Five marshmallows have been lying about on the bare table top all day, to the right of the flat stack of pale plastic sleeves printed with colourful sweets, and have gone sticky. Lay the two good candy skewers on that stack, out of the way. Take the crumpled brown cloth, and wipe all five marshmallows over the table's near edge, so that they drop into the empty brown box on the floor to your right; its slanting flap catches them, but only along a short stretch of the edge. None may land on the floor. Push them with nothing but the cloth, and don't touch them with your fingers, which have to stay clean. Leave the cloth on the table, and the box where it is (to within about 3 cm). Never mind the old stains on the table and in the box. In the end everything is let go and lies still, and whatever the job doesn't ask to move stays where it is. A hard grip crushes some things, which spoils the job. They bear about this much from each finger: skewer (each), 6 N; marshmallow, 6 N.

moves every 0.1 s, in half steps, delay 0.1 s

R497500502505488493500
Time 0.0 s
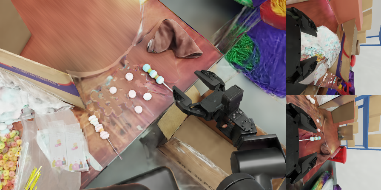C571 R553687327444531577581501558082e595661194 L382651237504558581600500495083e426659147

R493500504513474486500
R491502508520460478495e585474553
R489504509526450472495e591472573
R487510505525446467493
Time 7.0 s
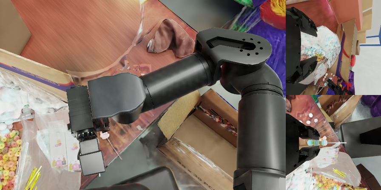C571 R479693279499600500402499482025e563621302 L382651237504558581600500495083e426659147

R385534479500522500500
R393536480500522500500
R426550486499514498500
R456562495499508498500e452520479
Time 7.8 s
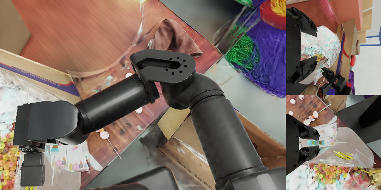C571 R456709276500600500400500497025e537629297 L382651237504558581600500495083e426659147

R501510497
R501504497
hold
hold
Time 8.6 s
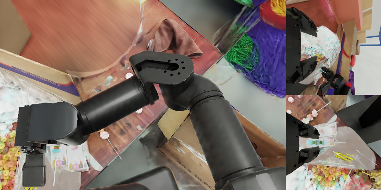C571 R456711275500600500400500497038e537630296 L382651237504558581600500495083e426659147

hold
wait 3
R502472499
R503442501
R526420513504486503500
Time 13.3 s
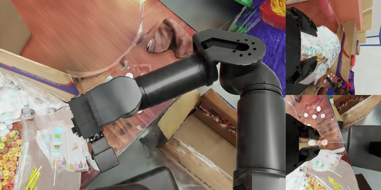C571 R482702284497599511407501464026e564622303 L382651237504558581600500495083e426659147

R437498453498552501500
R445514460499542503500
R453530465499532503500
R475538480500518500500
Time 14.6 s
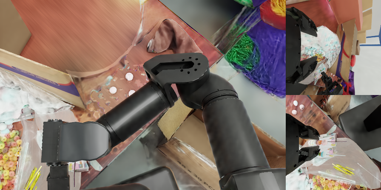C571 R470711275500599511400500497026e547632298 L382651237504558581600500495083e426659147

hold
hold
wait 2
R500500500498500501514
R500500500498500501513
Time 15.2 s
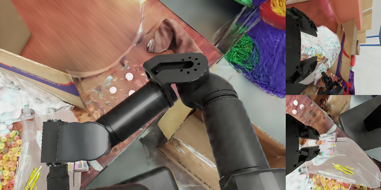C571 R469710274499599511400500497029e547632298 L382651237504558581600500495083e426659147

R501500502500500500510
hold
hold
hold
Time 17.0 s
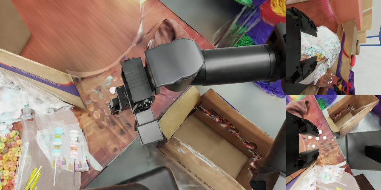C571 R517688305498600506406501465054e599608295 L382651237504558581600500495083e426659147

R575500618497486499500
R575500618499486498505e502506499
R574500616499486498500e486510508
R572504613497486499506
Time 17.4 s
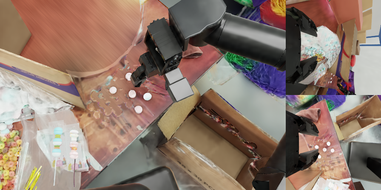C571 R532688328499600504412501453059e599607295 L382651237504558581600500495083e426659147

R572502613497484499500
R572500613497484499505
R571498611496486500500
R567498607494488501505
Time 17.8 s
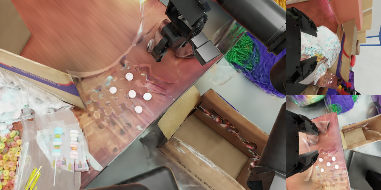C571 R547690350499600503418501442065e591606299 L382651237504558581600500495083e426659147

R577492622496482500500e429438524
R583488623496480497500e427444520
R588482625496478497500e422454521
R576472599498480497500e437464515
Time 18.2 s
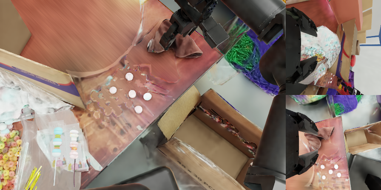C571 R553693362497600501421498438068e583602302 L382651237504558581600500495083e426659147

R561468569497484495500e455474509
R542472538499490494500e471482505
R514488513
hold
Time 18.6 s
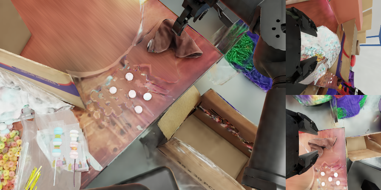C571 R561689371500600500425500434068e577598303 L382651237504558581600500495083e426659147

R496498500
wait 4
R498516501
R498532501500502500500
R498552497
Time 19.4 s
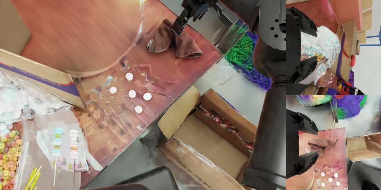C571 R561691371500600501425500434068e576600304 L382651237504558581600500495083e426659147

R498560497498504501500
R500558496498502501495
R501552497499502498495
R501540497499500498494
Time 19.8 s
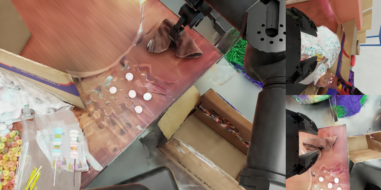C571 R561702371500600501424500435066e574605304 L382651237504558581600500495083e426659147

R498532497498500501494
R502518499498500501494
R501508497500500500494
R502502499500500500494
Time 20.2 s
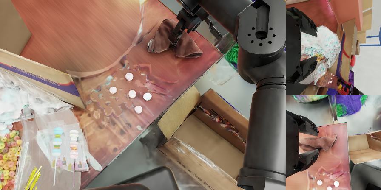C571 R560706371499600501424500435059e573608304 L382651237504558581600500495083e426659147

R501502497500500500494
R502502499499500498494
R501502497500500500494
R502502499500500500494
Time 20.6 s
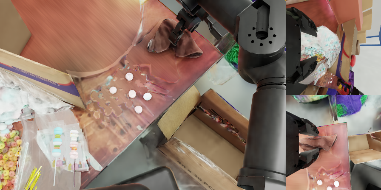C571 R560706371500600501424500435052e573608304 L382651237504558581600500495083e426659147

R501502497498500501494e496496500
R503502501499500498494
R502498503501500497494
R498498501500500500494
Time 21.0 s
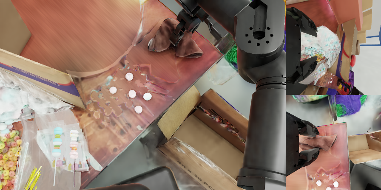C571 R561706371500600500424500435045e573607304 L382651237504558581600500495083e426659147

R498498501501500502494
R498500501501500502494
R500500500500500500494
R500500500500500500495
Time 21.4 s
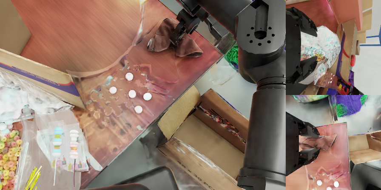C571 R561706371499600500424500435042e573607304 L382651237504558581600500495083e426659147

R500500500500500500495
R500500500500500500507
hold
hold
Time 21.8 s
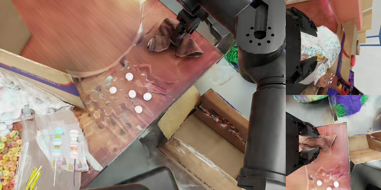C571 R561706371499600500424500435041e573607304 L382651237504558581600500495083e426659147

hold
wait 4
R486496492501512502500
R473494485503526501500
R454494480503540505500
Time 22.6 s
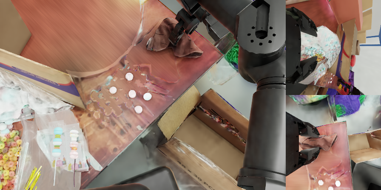C571 R558705370500600502419501442041e573608304 L382651237504558581600500495083e426659147

R445496476504550507500
R442496482503554510500
R445496487503558510500
R442496496502562508507
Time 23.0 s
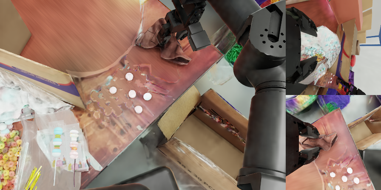C571 R547704367496600506405498470040e576612303 L382651237504558581600500495083e426659147

R444496499502568508500e552538482
R446498503499568507500e549532482
R454504500497562504500
R452504504500554504507
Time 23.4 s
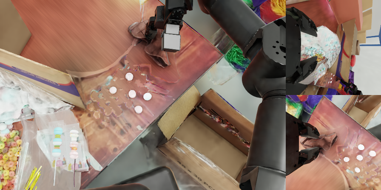C571 R536704369495599509401494515038e583619301 L382651237504558581600500495083e426659147

R451500507503552505500
R451500507503552505500
R449500503501550506507
R442500498501550506500
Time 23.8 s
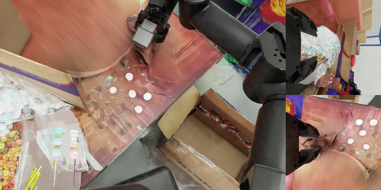C571 R528703371496599513415490552036e583623299 L382651237504558581600500495083e426659147

R435500495501550506500
R419500474498548505500
R406500459497546506500
R402502436495532507500e451540495
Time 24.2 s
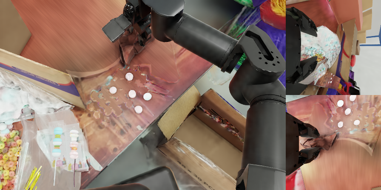C571 R512703367498599514441488579036e577628300 L382651237504558581600500495083e426659147

R412502421493520508500e465540490
R427504406495510507500
R439502399
R456504410
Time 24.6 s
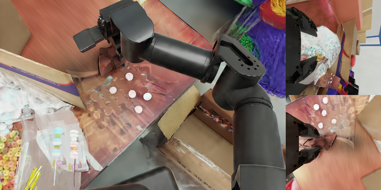C571 R498703350496599512450487586036e571634298 L382651237504558581600500495083e426659147

R467504425
R486502462
R492502486
hold
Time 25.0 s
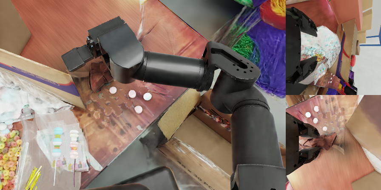C571 R494704341495599511449488585036e570636298 L382651237504558581600500495083e426659147

hold
hold
hold
R514500492
R527500483
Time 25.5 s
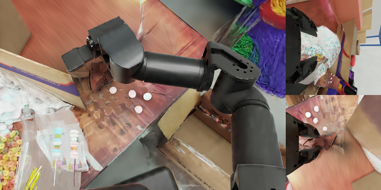C571 R494704340495599512448487585036e572636297 L382651237504558581600500495083e426659147

R543500467500494500500
R550500454500488500500
R538500442500472500500
R520500434500456500500
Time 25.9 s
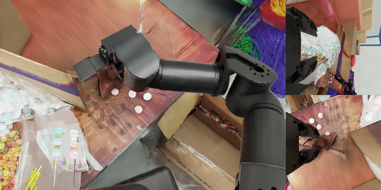C571 R503704332494599511441487579036e582635295 L382651237504558581600500495083e426659147

R508500436500446500500
R502500442500444500500
R506498453500444500500
R509498458500444500500
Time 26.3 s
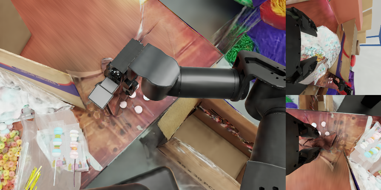C571 R504704320490599508414487550036e592633292 L382651237504558581600500495083e426659147

R515498469500444500500
R517498472500444500500
R523498480502446499500
R524498482502446499500
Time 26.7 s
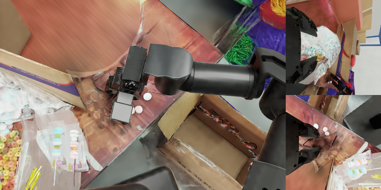C571 R507704313488599503401487511036e597628292 L382651237504558581600500495083e426659147

R529498486500446500500
R532498491500446500500
R534498499502446499500
R533498502502446499500
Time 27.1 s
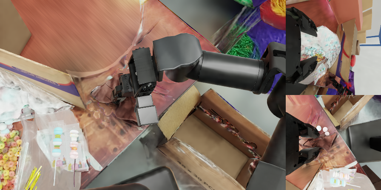C571 R513704310487599498405487470036e599624292 L382651237504558581600500495083e426659147

R540498514500446500500
R545498523500446500500e484498509
R541498532502466499500e490502506
R528498530500484500500
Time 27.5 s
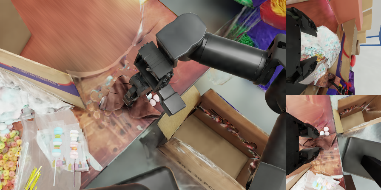C571 R521704313489599494421487439036e597623294 L382651237504558581600500495083e426659147

R514498517500494500500
R506498510
R500498504
hold
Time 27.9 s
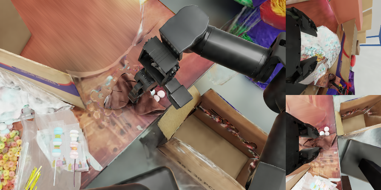C571 R523704315489599494423487437036e597623294 L382651237504558581600500495083e426659147

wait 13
R509500511500508500500
R518500524500516500500
R533500539500530500500
R542502546500540500500
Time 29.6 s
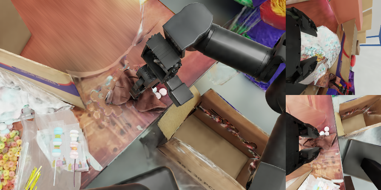C571 R526704320488599495417487446036e600622292 L382651237504558581600500495083e426659147

R549504543499550498500
R552504535499554498500
R551504526499554498500
R548504517498554501500
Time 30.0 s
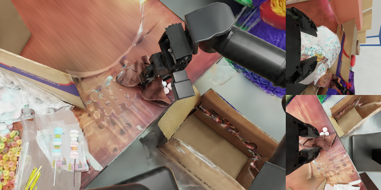C571 R535704329487599500403488481036e608620287 L382651237504558581600500495083e426659147

R549504509498556501500
R551504506499556498500
R552504498499554498500
R552504494497554499500
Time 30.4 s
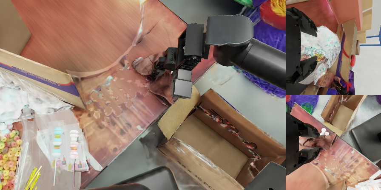C571 R545704332488599506403487522036e617616279 L382651237504558581600500495083e426659147

R554504486497554499500
R555504480499554498500
R559506469499554498500
R556506462498552501500
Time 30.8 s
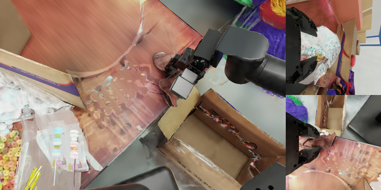C571 R556703330491599510420487558036e624612271 L382651237504558581600500495083e426659147

R546506460497540499500
R536506466497528499500
R516504480498514501500
R508504489
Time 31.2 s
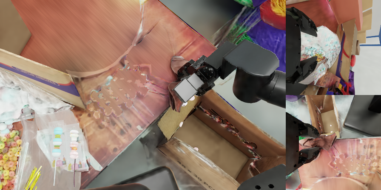C571 R564704325493599511435487574036e628608266 L382651237504558581600500495083e426659147

R501504493
R503504494
R504504495
R503504494
